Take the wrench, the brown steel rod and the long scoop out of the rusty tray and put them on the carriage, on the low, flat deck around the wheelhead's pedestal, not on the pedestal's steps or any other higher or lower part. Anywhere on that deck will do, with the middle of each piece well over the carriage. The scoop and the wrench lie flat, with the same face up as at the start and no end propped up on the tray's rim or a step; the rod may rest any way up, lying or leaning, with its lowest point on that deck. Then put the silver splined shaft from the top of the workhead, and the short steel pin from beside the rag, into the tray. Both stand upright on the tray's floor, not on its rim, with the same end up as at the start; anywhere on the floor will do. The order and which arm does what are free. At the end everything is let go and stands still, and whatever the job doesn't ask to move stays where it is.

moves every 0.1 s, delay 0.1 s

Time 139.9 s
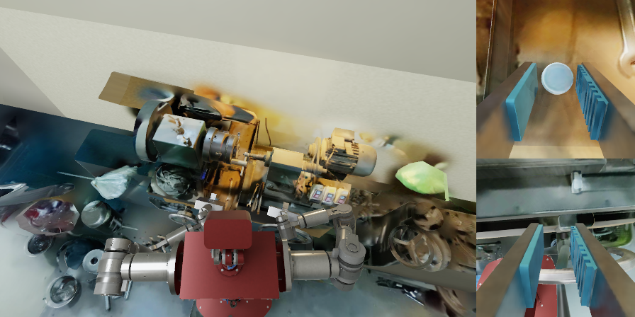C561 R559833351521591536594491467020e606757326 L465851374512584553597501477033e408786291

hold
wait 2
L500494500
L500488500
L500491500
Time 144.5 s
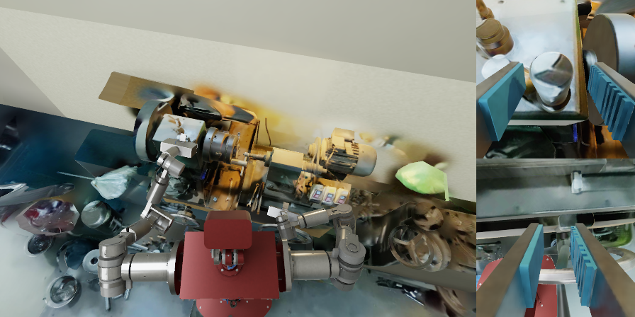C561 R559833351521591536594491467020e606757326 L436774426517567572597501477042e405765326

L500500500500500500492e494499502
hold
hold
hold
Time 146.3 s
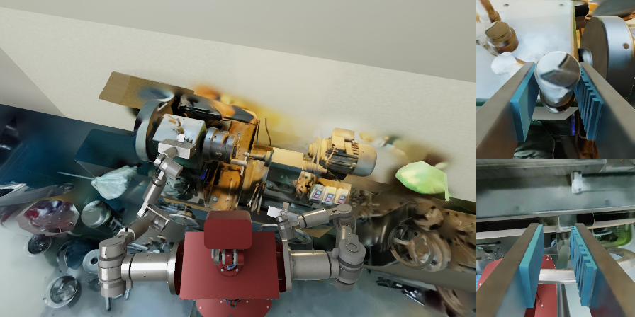C561 R559833351521591536594491467020e606757326 L435769421517567572597500477027e401764327

L498497494
L498497494
L498498494
L498498494
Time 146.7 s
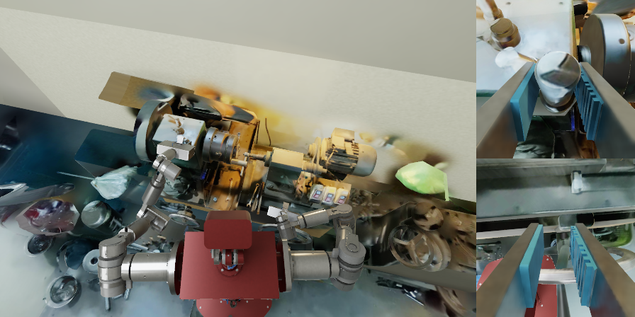C561 R559833351521591536594491467020e606757326 L434768419517567572597500477027e401764326

L499498495
L499498496
L499498496
L499499496
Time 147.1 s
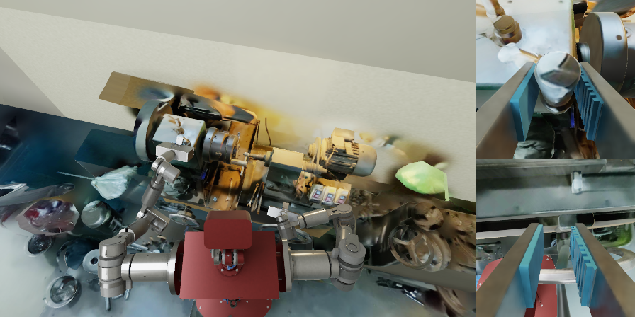C561 R559833351521591536594491467020e606757326 L434768416517568572597500477027e400765326

L499499497
L499499498
L499499498
L499499497
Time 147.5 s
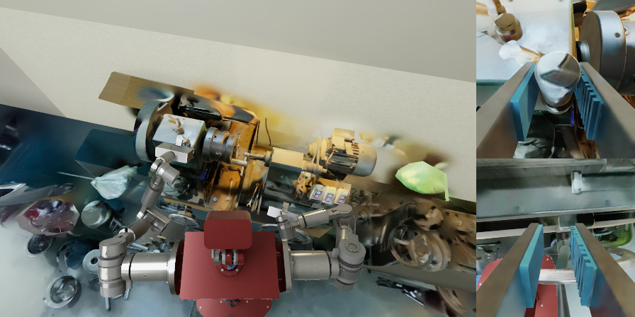C561 R559833351521591536594491467020e606757326 L433767415517568572597500477027e400765325

L499499497
L499499498
L499499499
L499499498
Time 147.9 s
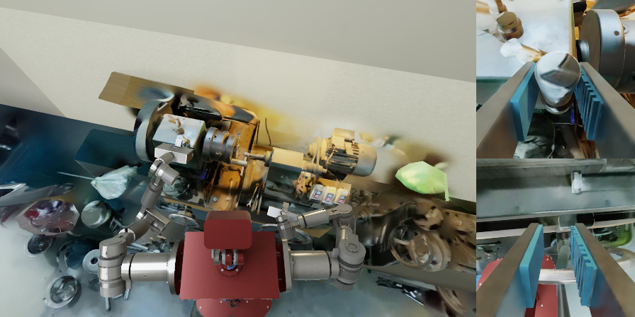C561 R559833351521591536594491467020e606757326 L433767414517568572597500477027e400766325

L500499498
L500499498
L499499498
L499499498
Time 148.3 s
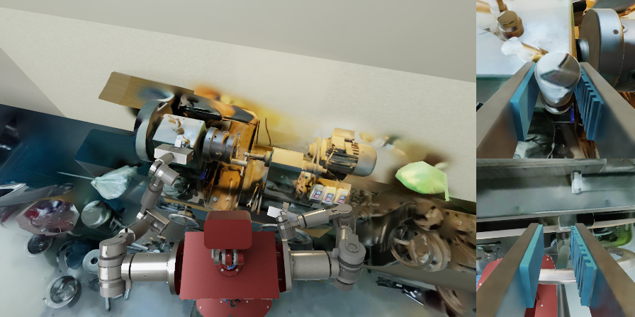C561 R559833351521591536594491467020e606757326 L433767413517568572597500477027e400766325

L499499498
hold
L500499499
hold
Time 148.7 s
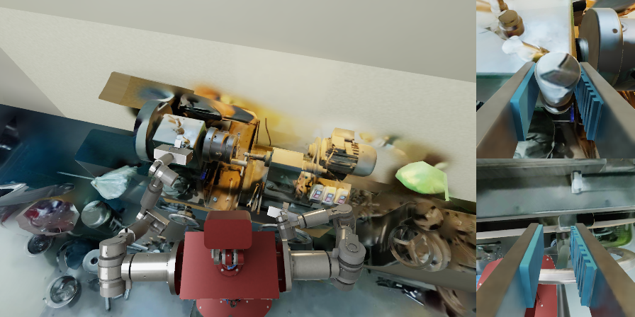C561 R559833351521591536594491467020e606757326 L433766412517568572597500477027e400766325

hold
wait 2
L501505501e500502498
L505520502500498501490e500508492
L511539501499497502490e500515484
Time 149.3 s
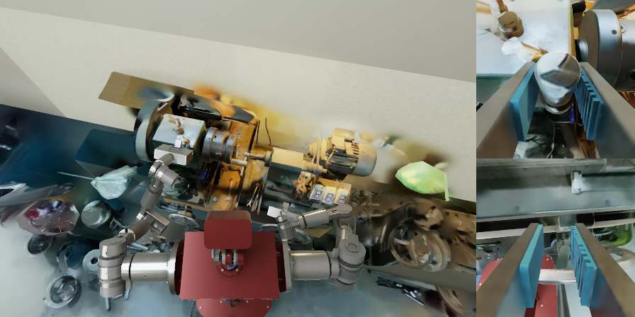C561 R559833351521591536594491467020e606757326 L433768413517567572597500477026e400767323

L517556498499497502490e500521477
L525568491500499503490e501524470
L535576481500502504490e501525464
L545579469501506503490e502524461
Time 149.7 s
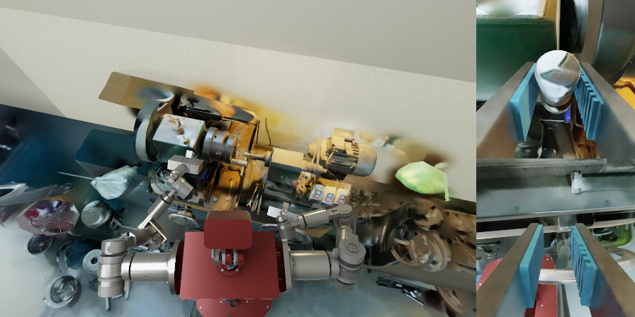C561 R559833351521591536594491467020e606757326 L445797409512568572598504480026e400777310

L554577455501510501490e501523457
L559572443500512499490e501519458
L559562435499514498490e501515461
L554549435499515497490e501511466
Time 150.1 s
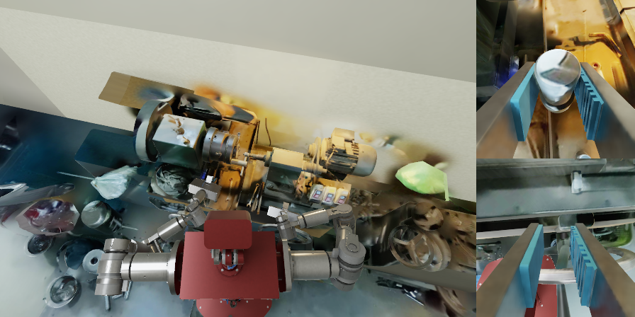C561 R559833351521591536594491467020e606757326 L466825390523567571594504466026e401785296

L543535445499512497490e501507473
L525520465499507498490e501504485
L509507487e501501495
L502501498
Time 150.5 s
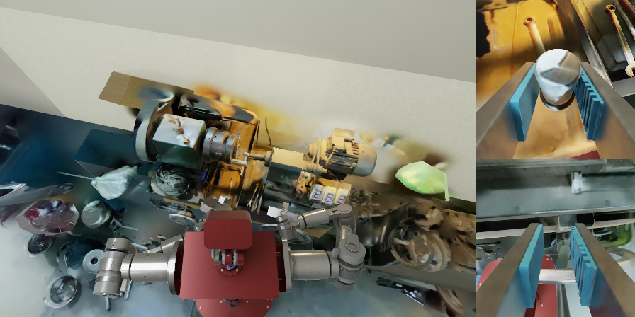C561 R559833351521591536594491467020e606757326 L482838371535567565588500453026e401788286

hold
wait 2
L500504501
L500508502
L500510501e513502486
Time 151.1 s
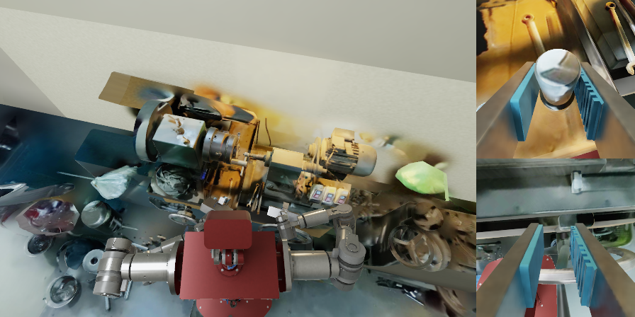C561 R559833351521591536594491467020e606757326 L482840371535567565588500453026e402788285

L501510501e515502483
L500510500
L500510499
L500507500
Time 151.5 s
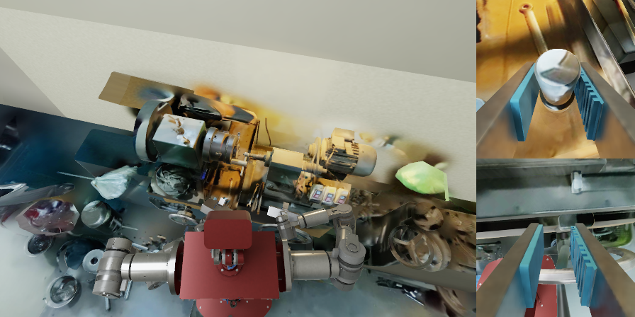C561 R559833351521591536594491467020e606757326 L482844371535567565588500453027e405788281

L500504500e509500492
L500503500e509500492
L500503500
L500502500
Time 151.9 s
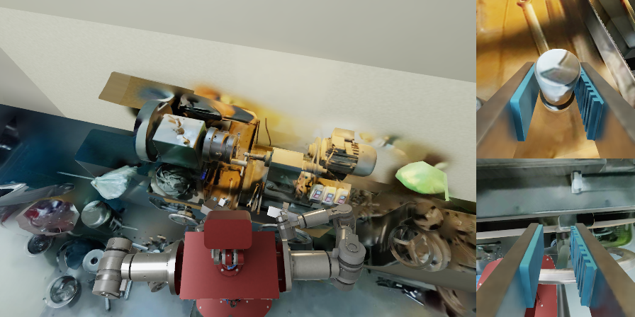C561 R559833351521591536594491467020e606757326 L482846371535567565588500453027e407789278

hold
L501500500500500501519
L500500500500500501519
L500501500500500500506
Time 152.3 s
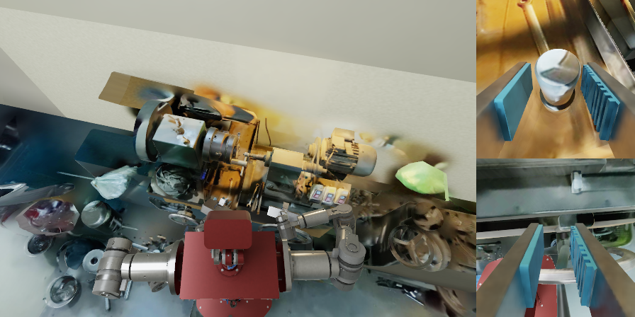C561 R559833351521591536594491467020e606757326 L482846371535567566588500453041e407789279

hold
hold
hold
L500494499
L499488499
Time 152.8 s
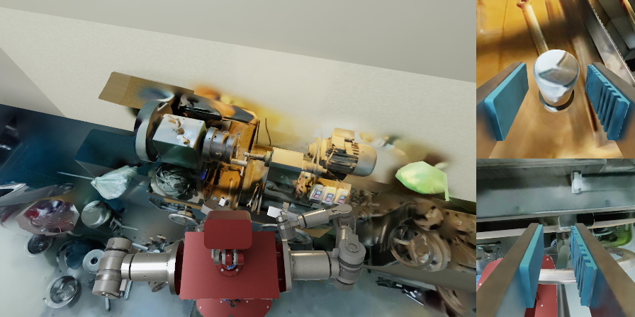C561 R559833351521591536594491467020e606757326 L482846371535567566588501453044e407789278

L499487498
L499493499e504500495
L499494497500500500505e504500492
L498491493499499500505
